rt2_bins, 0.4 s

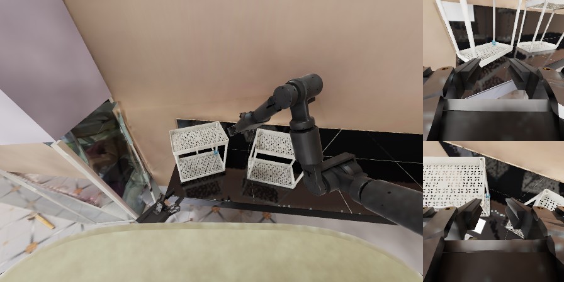R 627 -122 371, 55 17 -82, 30 -96 0, 42. L 440 171 114, 83 -51 -25, -52 -85 0, 48. Base. Camera 117 1 820, 71 0 -71, 0 -100 0

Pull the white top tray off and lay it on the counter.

0 128 128 128 128 128 128 122 128 128 128 128 128 128 100 140 139 128
